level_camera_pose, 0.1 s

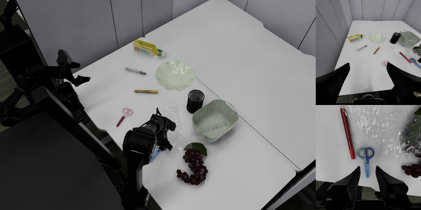R 4 1198 581, 1 100 1, 79 -1 -62, 41. L -358 1002 871, 71 53 47, 56 -3 -83, 100. Camera 1259, 0 83 56, 100 0 0
R501800395501600501579499438041 L411750468571553547556497417100

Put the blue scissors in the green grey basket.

R499802395500600498580499440040
